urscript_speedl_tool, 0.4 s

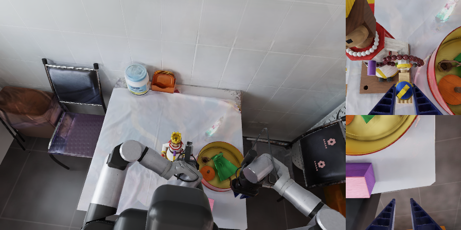R 341 1086 167, -5 99 -16, 96 0 -27, 23. L 93 1081 349, 5 77 64, 99 3 -11, 24. Camera 1264, 2 87 49, 100 -2 0

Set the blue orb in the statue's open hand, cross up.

speedl(in_tool([0.000, 0.000, 0.000, 0.00, 0.00, 0.00]), a=5) # right
rq_move(196) # right
speedl(in_tool([-0.015, 0.000, 0.016, 0.00, 0.00, 0.00]), a=5) # left
rq_move(211) # left
